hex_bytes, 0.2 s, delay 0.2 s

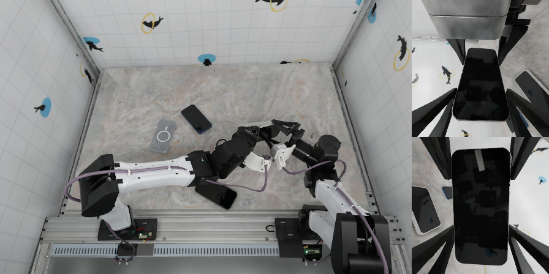R 179 756 440, -74 7 67, 21 -92 32, 75. L 113 728 403, 57 40 72, -20 92 -34, 71. Camera 951, -4 87 49, 100 5 0

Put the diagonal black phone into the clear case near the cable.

7F58058007FA7EC803A458047FF803800800800AC0
